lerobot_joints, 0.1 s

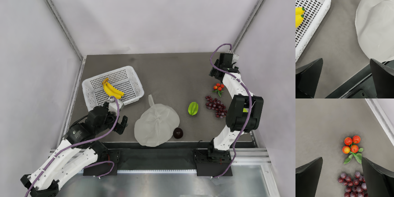R joints -6 98 75 -22 19 19, 444 -401 146, 62 -40 -68, -55 -84 0, 72. L joints -41 30 41 -47 -2 -1, 155 185 187, 64 -49 -60, -61 -79 0, 87. Camera -163 18 963, 49 3 -87, 0 -100 -3
{"right_j1.pos": -6.3, "right_j2.pos": 97.9, "right_j3.pos": 75.1, "right_j4.pos": -22.1, "right_j5.pos": 19.0, "right_j6.pos": 18.8, "right_grip.pos": 83, "left_j1.pos": -40.6, "left_j2.pos": 29.7, "left_j3.pos": 40.8, "left_j4.pos": -47.3, "left_j5.pos": -2.4, "left_j6.pos": -0.9, "left_grip.pos": 100}

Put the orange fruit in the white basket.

{"right_j1.pos": -7.7, "right_j2.pos": 102.9, "right_j3.pos": 75.2, "right_j4.pos": -20.2, "right_j5.pos": 20.9, "right_j6.pos": 18.0, "right_grip.pos": 82, "left_j1.pos": -40.6, "left_j2.pos": 29.7, "left_j3.pos": 40.8, "left_j4.pos": -47.3, "left_j5.pos": -2.4, "left_j6.pos": -0.9, "left_grip.pos": 100}
